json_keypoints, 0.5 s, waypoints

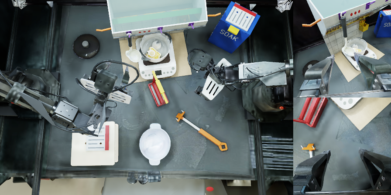R 30 -191 92, 11 33 -94, 83 -55 -10, 63. L 49 104 232, 91 -28 -30, -33 -94 -10, 44. Camera -177 14 870, 20 0 -98, 2 -100 0
{"right": {"points": [17.7, -230.3, 204.8, -4.2, -168.1, 96.1, 65.0, -213.9, 88.0]}, "left": {"points": [-60.0, 138.4, 268.2, 38.6, 74.0, 228.6, 59.7, 134.4, 235.2]}}

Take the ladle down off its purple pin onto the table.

{"right": {"points": [17.7, -230.2, 204.9, -4.4, -167.9, 96.4, 65.0, -213.6, 88.2]}, "left": {"points": [-49.6, 117.6, 266.0, 62.3, 64.4, 258.7, 74.0, 126.7, 258.1]}}
